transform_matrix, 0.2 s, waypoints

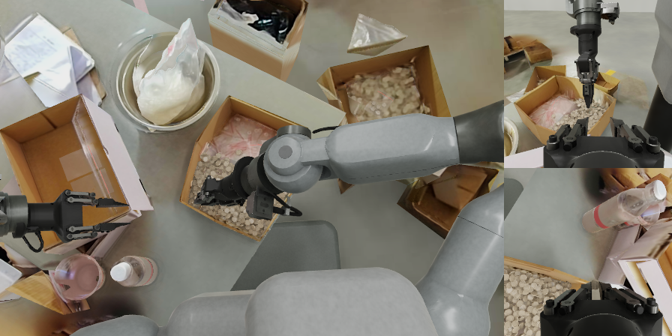R 269 132 189, -7 58 -81, 18 81 56, 13. L 239 266 285, 4 -85 -53, -100 -6 2, 34. Camera 120 30 1228, 20 -1 -98, -6 -100 0
right matrix: -0.982 0.178 -0.069 0.269 0.106 0.809 0.579 0.132 0.159 0.561 -0.813 0.189; gripper: 0.013
left matrix: 0.053 -0.998 0.042 0.239 -0.530 -0.063 -0.846 0.266 0.847 0.022 -0.532 0.285; gripper: 0.034

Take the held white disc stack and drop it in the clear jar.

right matrix: -0.992 0.083 -0.092 0.270 -0.006 0.712 0.702 0.150 0.124 0.697 -0.706 0.228; gripper: 0.000
left matrix: 0.009 -1.000 0.003 0.263 -0.455 -0.007 -0.890 0.229 0.890 0.006 -0.455 0.284; gripper: 0.035
